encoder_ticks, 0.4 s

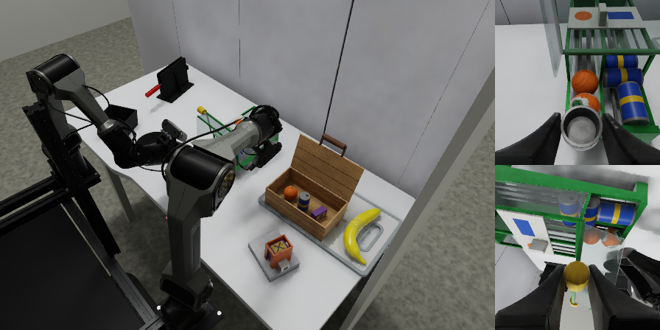R joints 15 98 -73 42 50 77, 359 -76 191, 23 60 -76, -96 3 -27, 21. L joints -68 105 -44 -93 -54 45, 278 51 101, 85 -3 -52, -3 -100 0, 39. Camera -122 -603 836, 48 49 -73, 72 -70 0
2221,3165,1215,2527,2617,2929,21,1275,3245,1548,986,1430,2562,39

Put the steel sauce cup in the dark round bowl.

2221,3165,1215,2527,2617,2929,18,1281,3165,1677,967,1432,2520,35
